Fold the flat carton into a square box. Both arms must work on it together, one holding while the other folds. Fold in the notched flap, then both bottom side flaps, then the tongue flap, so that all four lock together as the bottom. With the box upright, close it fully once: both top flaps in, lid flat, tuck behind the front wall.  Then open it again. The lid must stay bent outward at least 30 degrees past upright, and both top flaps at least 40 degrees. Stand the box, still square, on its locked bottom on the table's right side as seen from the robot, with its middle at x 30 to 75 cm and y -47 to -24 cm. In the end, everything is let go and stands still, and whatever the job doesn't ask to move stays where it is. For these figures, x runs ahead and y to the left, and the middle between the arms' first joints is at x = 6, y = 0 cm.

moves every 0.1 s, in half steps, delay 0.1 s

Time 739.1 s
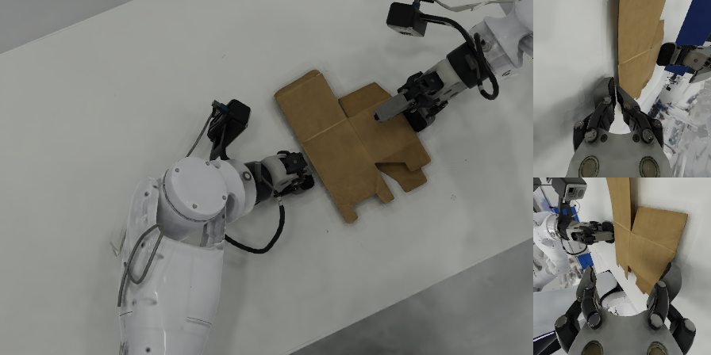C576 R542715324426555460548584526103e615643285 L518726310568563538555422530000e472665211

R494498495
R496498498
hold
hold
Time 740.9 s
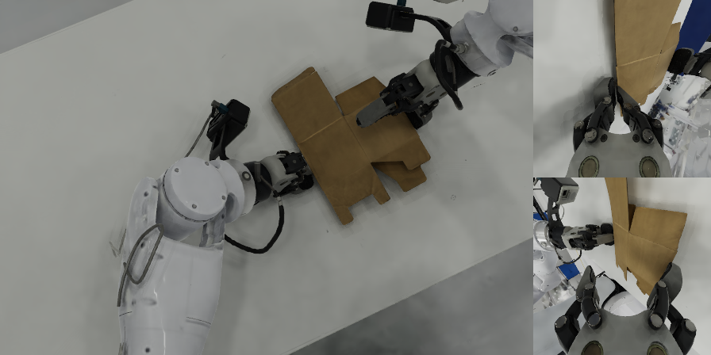C576 R537708321441574468566567534104e624633286 L518726310568563538555422530000e472665211

R458480476515496478500 L503502497
R475488486509498486500 L503502497
R476492485507498490500
R478500485509500486500 L503502497
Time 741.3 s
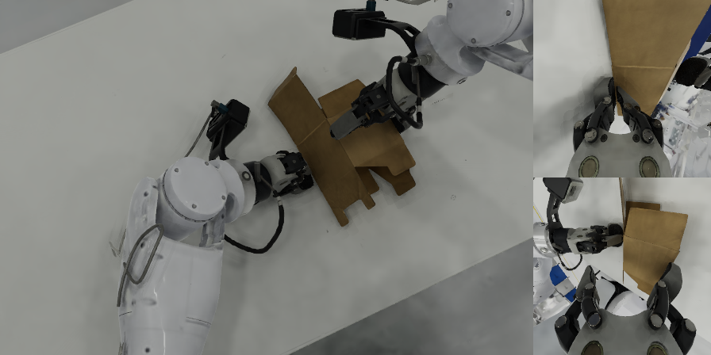C576 R531704317451583474573556539104e622631288 L518726310568563538555422530000e472665211

R473498483509498486500 L503502497
R483498490506498492500 L503502497
R488502492503498493500 L503502497
R490504493504500491500 L503502497
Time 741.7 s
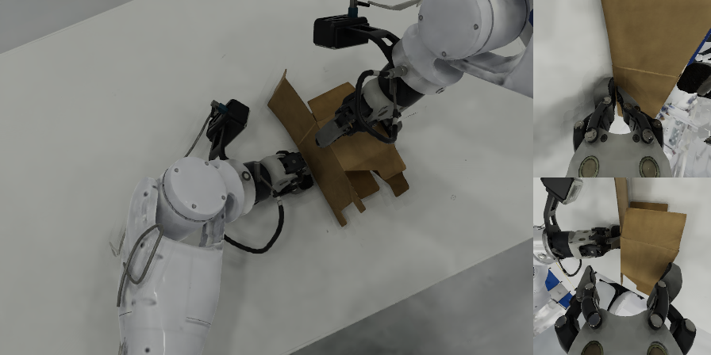C576 R527703315457587477577548541104e619631289 L517726310568563538555422530000e472665211

R486504491504498491500 L503502497
R488504492505498494500 L503502497
R490504493505500494500 L503502497
R490504493504500491500 L503502497
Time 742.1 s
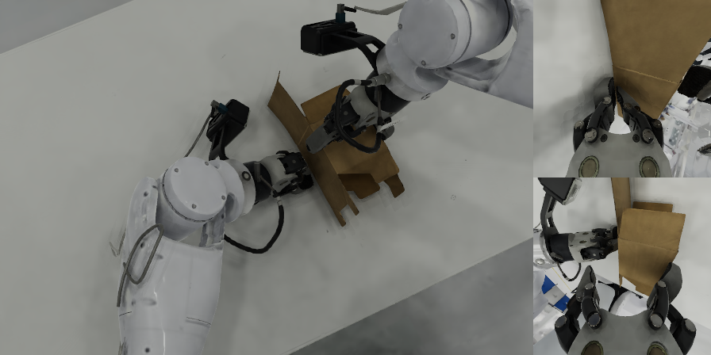C576 R524704313462590480579543543104e617631291 L517726310568563538555422530000e472665211

R494504495503500495500 L503502497
L503502497
R503502503 L503500497
R505502504 L503500497
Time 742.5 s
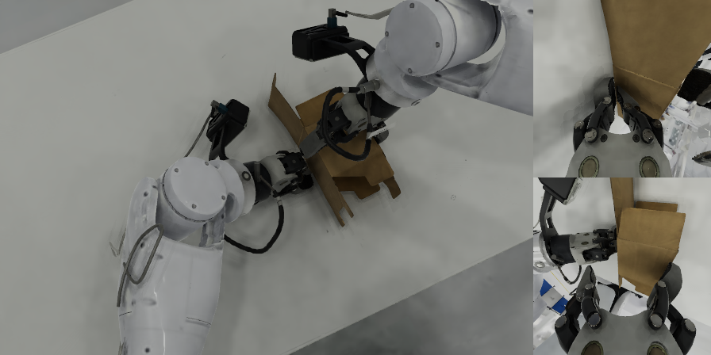C576 R522704312464591481580541544104e615631291 L517726310568563538555422530000e472665211

R505502504 L503502497
R505502504 L503502497
R505502504 L503502497
R503502503 L503502497
R504502502 L503502497
L503502497
L503500497
L503500497
L503502497
L503502497
L503500497
L503500497
R496500500 L503502497
R491500496 L503502497
R496510498503500488500
R505520503507500475500 L503500497
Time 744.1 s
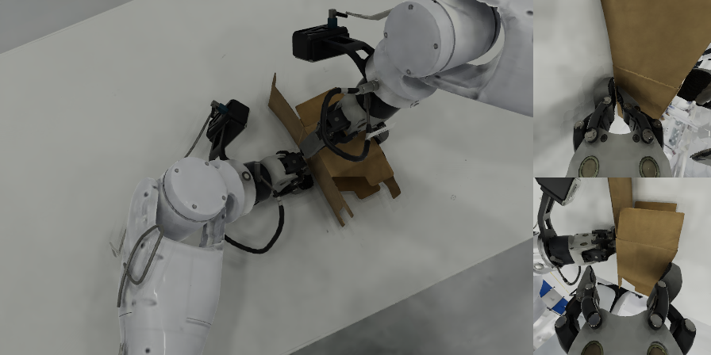C576 R523705312466592482581539543104e614631292 L518726310568563538555422530000e472666211

R505518503507500475500 L478490485
R505514504506500478500 L453480472
R505514504505502480500 L442474473
R505512504507500481500 L443466476
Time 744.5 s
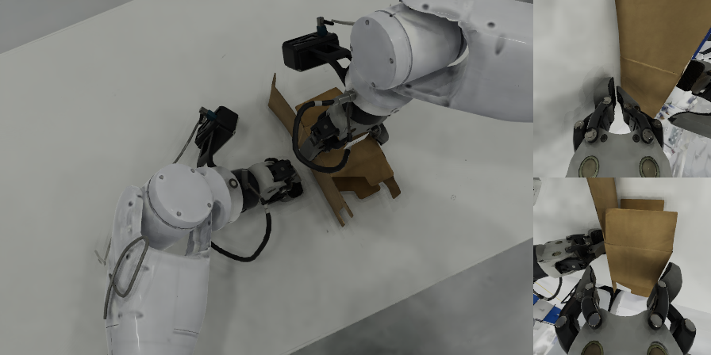C576 R524708313482597486587523544104e608631294 L512724307568564537556423531000e469667207

R505512504507500481500 L446460475
R502510505504500482500 L450458479
R500506504501500489500 L468472488
R501504507502498492500 L476476491
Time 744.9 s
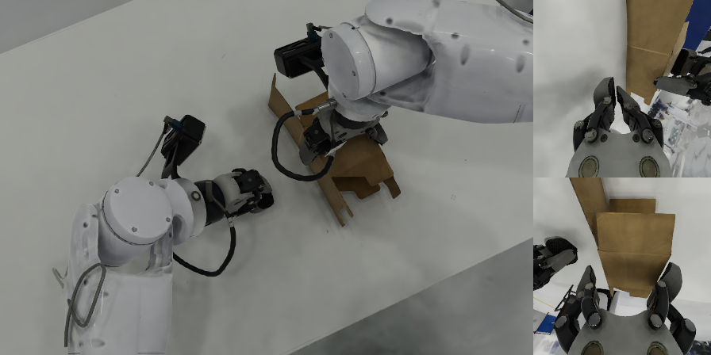C576 R525711313494599489589510545104e602630296 L502718302568564537556423531000e463669201

R502504505502498492500 L478476490
R498504504502500492500 L475474493
R500504504503500493500e482482509 L481478493e469494490
R501502503503500495500e485480509 L485480495e468494492
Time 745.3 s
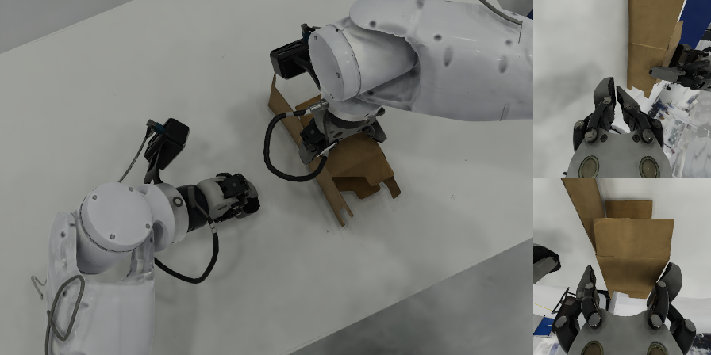C576 R525712314499600490589505545104e598629297 L498715299568563537555423531000e460669199

R501500503500500496500 L484484497
R501502503500500496500 L487482499
L490482498
R499500502500500496500 L489482499
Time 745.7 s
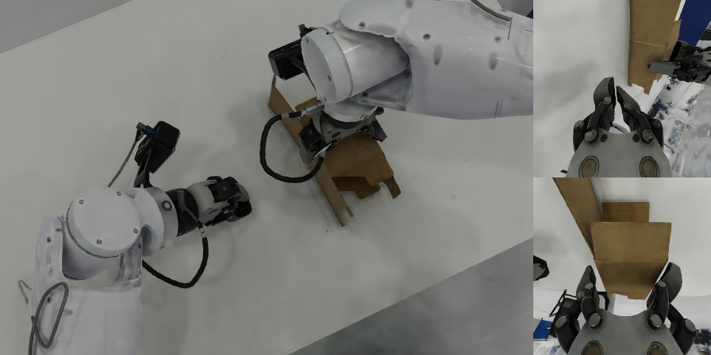C576 R526712314502600491589502545104e596627298 L495713298568564537556423531000e456668197

R499500502 L492484498
L497488501e483494499
Re494488504 L501490503e485494500
Re494488504 L499492502
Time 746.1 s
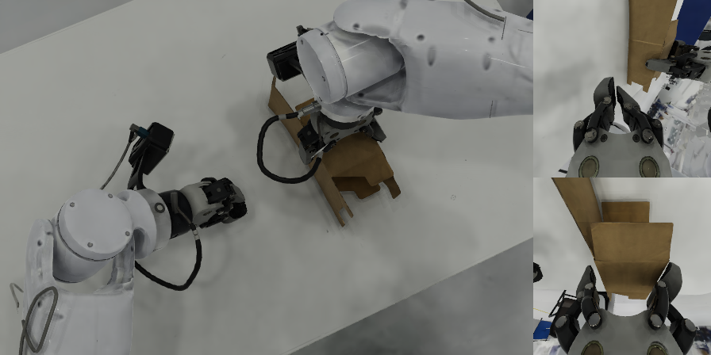C576 R526713314504600491589501545104e595626298 L493712297568563537555423531000e454668196

L500490504
L503490503
L505490504
L505490504
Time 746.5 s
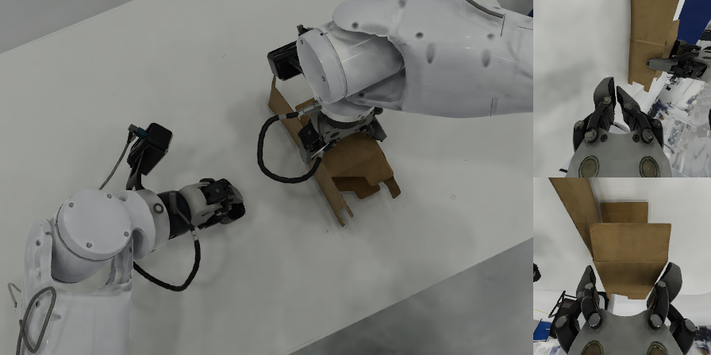C576 R526713315504600492589500545104e595625299 L493712297567564537556423531000e453667196

L505490504
L505490504
L505490504
L503492503
L501494503
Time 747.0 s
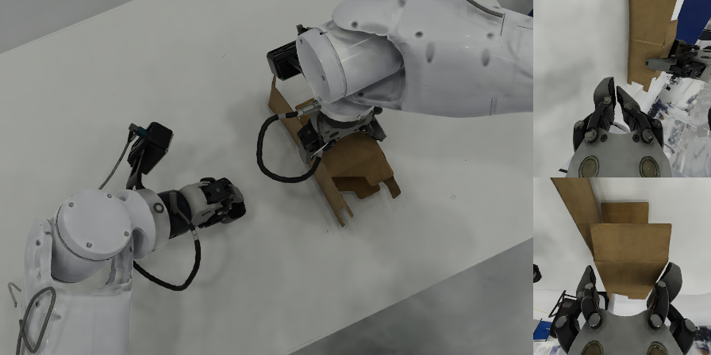C576 R526713315504600491589500545104e595625299 L493712297568563537555423531000e453667196

L501496503
hold
hold
hold
